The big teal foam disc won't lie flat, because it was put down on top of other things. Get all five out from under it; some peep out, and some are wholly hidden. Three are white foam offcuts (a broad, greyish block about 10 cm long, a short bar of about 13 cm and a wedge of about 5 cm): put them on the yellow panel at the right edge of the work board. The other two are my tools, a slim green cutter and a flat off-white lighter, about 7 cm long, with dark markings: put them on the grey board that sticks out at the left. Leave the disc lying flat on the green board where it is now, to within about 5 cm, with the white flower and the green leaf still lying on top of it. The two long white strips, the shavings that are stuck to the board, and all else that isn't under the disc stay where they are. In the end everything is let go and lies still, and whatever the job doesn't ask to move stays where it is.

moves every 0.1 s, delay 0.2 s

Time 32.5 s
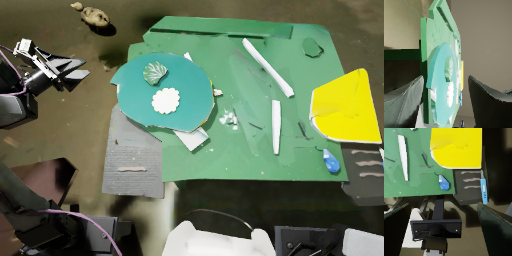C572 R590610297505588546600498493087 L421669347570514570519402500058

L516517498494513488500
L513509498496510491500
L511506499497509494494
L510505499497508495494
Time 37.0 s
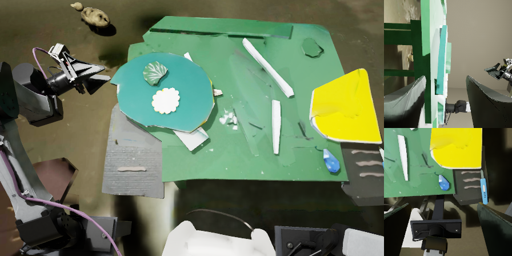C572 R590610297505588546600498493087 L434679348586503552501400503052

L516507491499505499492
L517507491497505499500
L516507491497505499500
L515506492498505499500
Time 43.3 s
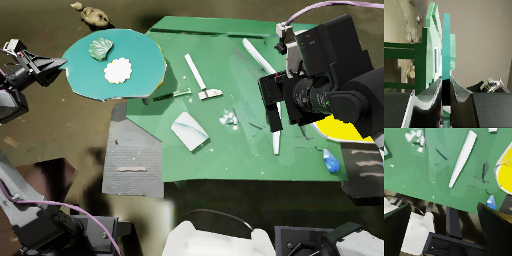C572 R542638297488590542595498532087 L401672355574503568499400505009

R467523499499495499500 L452494514503490502491
R466524499498495499500 L457494513503491502491
R466524500499495499500 L461495512501491501491
R465524500499495499500 L469494510501492501491
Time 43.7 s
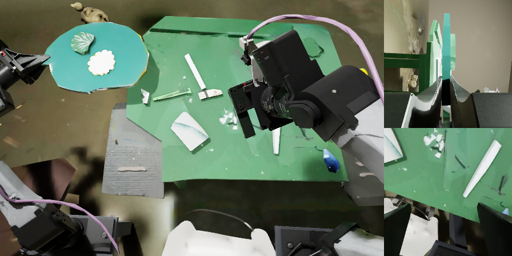C572 R530646298484590540592499540087 L388673358568503573500400504009

R466524499499495498500 L474492509502493501491
R466524499499494498500 L480492508502494501491
R465522501500494499500 L483493507501495501491
R464521502500495500500 L485492506501495501491
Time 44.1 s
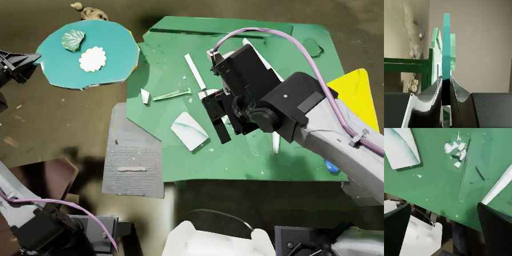C572 R518654297482591536588498547087 L383673359566503575499400505009

R463519504501495500500 L486492506501495501491
R462518506501495501500 L486492506502495502491
R462516508502495502500 L486492506502495502491
R473508507502497502500 L486492506502495502491
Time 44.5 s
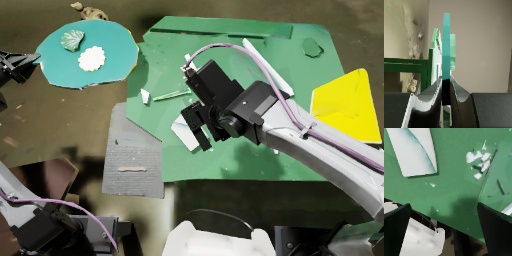C572 R508664297482593532584498554087 L383673359566503575499400505009

R476508507502496502500 L486492506502495502491
R477507508502496503500 L486492506502495502491
R476509508502495503500 L488493505502496502491
R481506505501495502500 L492494504501497501491
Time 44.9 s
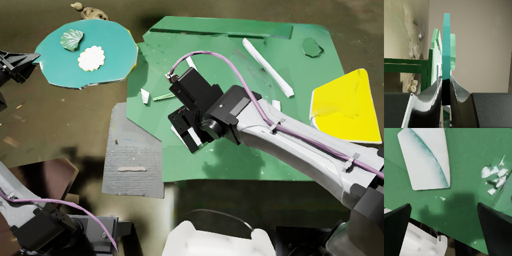C572 R502670298480593532582498557087 L382673360565503576499400504009

R482504505502495502500 L496496502
R483502506502496503500 L498496502
R483503505502496503500 L498497501
R485503505501496503500 L498496501
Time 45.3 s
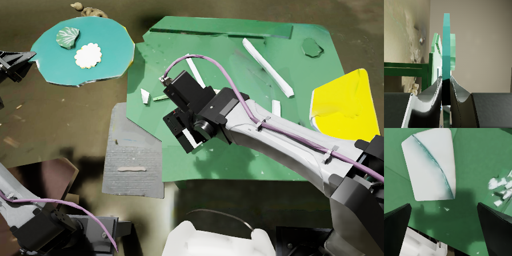C572 R500674299480593531580497559087 L380672360564503577500400504009

R486503504501496503500 L498496501
R487503504501496502500 L499496501
R488504504501496502500 L498496501
R489503503501497502500 L499496501
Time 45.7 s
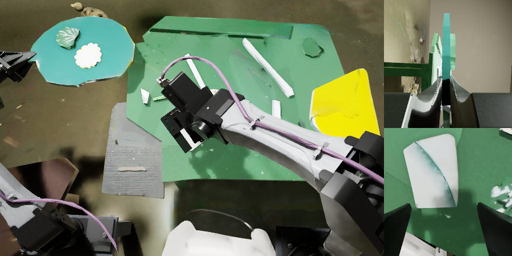C572 R498676300479593531579497561087 L380672360564503577500400504009

R489500502501497502500 L499496501
R491498502 L498496501
R491498501 L499496501
R491498501 L499496501
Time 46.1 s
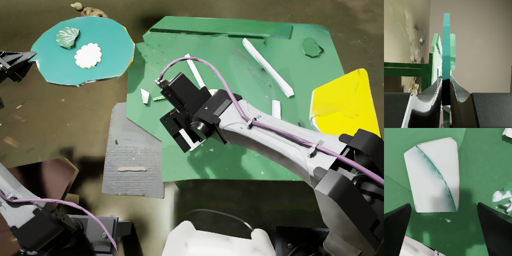C572 R498677300479593531578497562087 L380672361564503577500400504009

R491498501 L499496501
R491498501 L499496501
R491498501 L499496501
R491498502 L499496501
R493497503 L499497501
R496497502 L499497501
R497497502 L499497501
R497497502 L499497501
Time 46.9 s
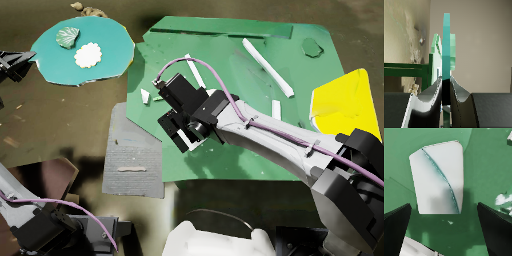C572 R496677300477592531578498563087 L380672361563503577500400504009

R497497502 L499497501
R497498502 L499497501
R498498502 L499497500
R498499501 L500498500
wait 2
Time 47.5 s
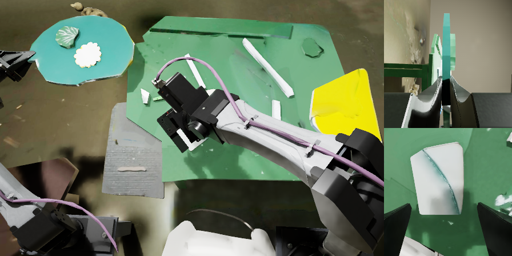C572 R496677300477592531578498563087 L380672361563503577500400504009

R498499501
R499499501 L500498500
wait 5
R497501500
R495504500
R496504500
R497506500500499500500
R496507500
R496507500
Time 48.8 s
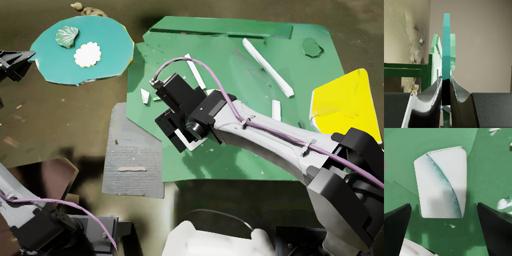C572 R494678301476592532577498564087 L380672361563503577500400504009

R498509499
R498509500
R499508501
R500509500
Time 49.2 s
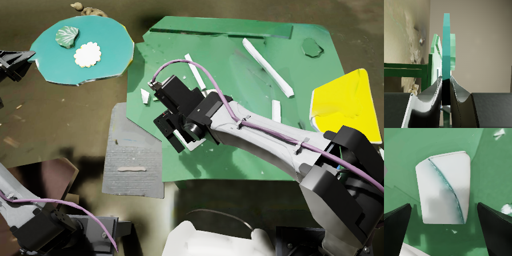C572 R493680301475592532577498564087 L380672361563503577500400504009

R500510500
R501509499
R503510498498499498500
R503510497
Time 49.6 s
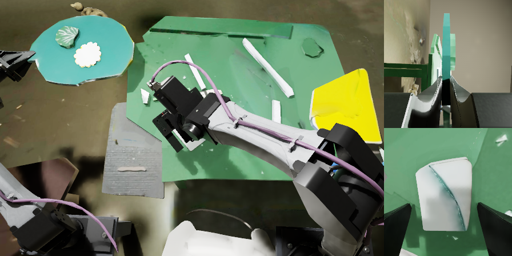C572 R492682302475591532577498564087 L380672361563503577500400504009

R503509498
R503509498
R504510497498500498500
R505513496497500497500
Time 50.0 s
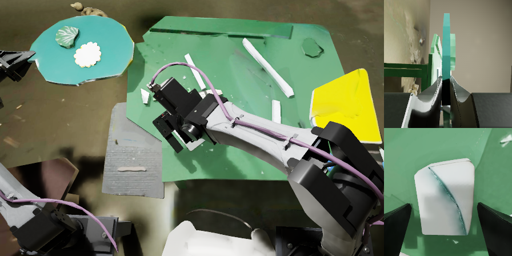C572 R492684302475592532576499565087 L380672361563503577500400504009

R506514496497500497500
R500500500500500500500
hold
hold
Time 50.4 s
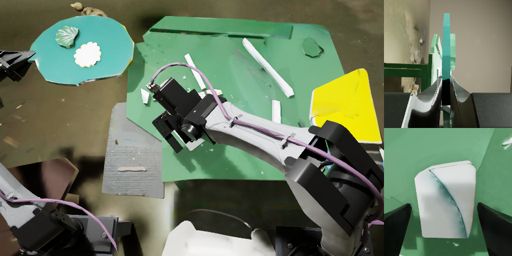C572 R491685302475592531576499565087 L379671361563503577500400504009

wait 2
R500501500500500500464
R500501500500500500464
R500501500500500500480
R501501500500500500488
R500501500500500500488
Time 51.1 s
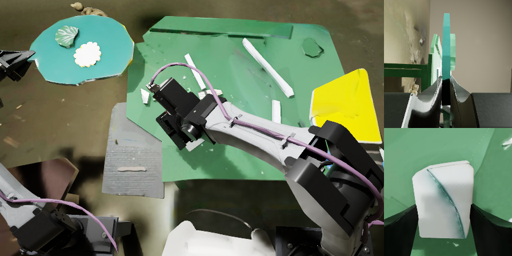C572 R491685302475592531576499565064 L379671361563503577500400504009

R501501499500500499488
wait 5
R501485499499500500507
R501468500
R505452504
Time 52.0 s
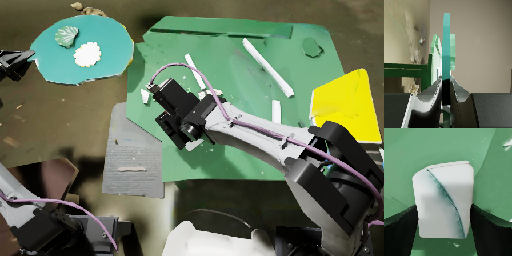C572 R492684301476592530576499565064 L379671361563503577500400504009

R509439508503500504500
R521443511504504505500
R530451515505508506500
R538464516504510504500
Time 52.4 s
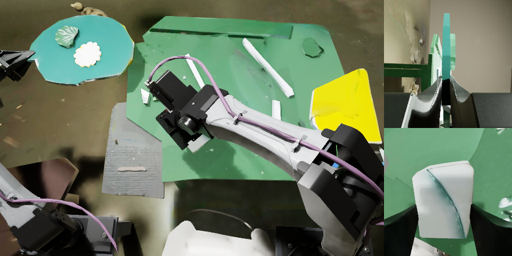C572 R494673300478594527575498566064 L379671361563503577500400504009

R546480512502511502500
R551492506501510500500
R552498505500509500500
R551497506501509501500
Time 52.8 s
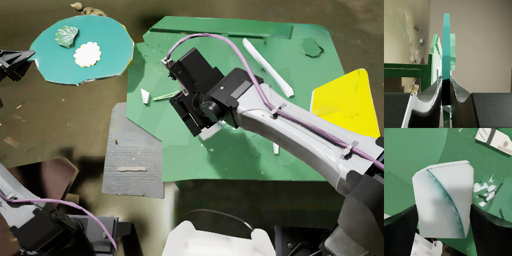C572 R506665305478592532582499558064 L379671361563503577500400504009

R550495507501509501500
R549495505501508501500
R548495505502508501500
R549497504501508501500
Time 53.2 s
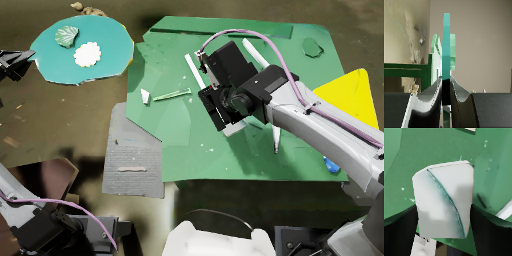C572 R521666308482592534587499549064 L379671361563503577500400504009

R548497504501508501500
R548497504501508501500
R548498503501507501500
R547498503501507501500
